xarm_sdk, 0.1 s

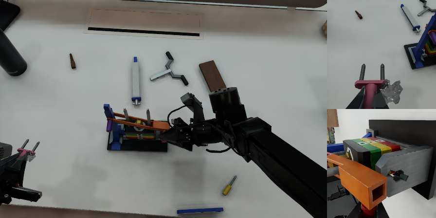R 389 8 82, 2 86 -50, -1 -50 -86, 13. L 286 286 210, 81 -14 -58, -17 -98 0, 11. Camera 149 0 765, 42 2 -91, 5 -100 0
right.set_servo_cartesian([388.6, 7.9, 82.4, -120.2, 0.1, -1.1])
right.set_gripper_position(127)
left.set_servo_cartesian([286.2, 285.9, 210.1, -179.9, -54.9, -10.2])
left.set_gripper_position(109)

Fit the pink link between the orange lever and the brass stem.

right.set_servo_cartesian([388.2, 6.3, 87.9, -122.4, 0.1, -1.1])
right.set_gripper_position(0)
left.set_servo_cartesian([286.2, 285.9, 210.1, -179.9, -54.8, -10.2])
left.set_gripper_position(0)
